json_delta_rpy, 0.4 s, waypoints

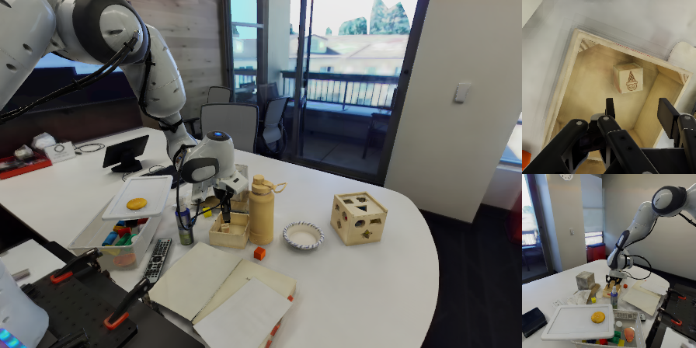R 613 -30 89, 17 13 -98, 77 60 21, 46. Camera -8 -532 643, 78 45 -44, 49 -87 -1

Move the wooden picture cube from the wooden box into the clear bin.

{"arm": {"position": {"x": 7.2, "y": 13.2, "z": -57.6}, "rotation": {"roll": 1.0, "pitch": -0.7, "yaw": 0.1}, "grip": 0.52}}
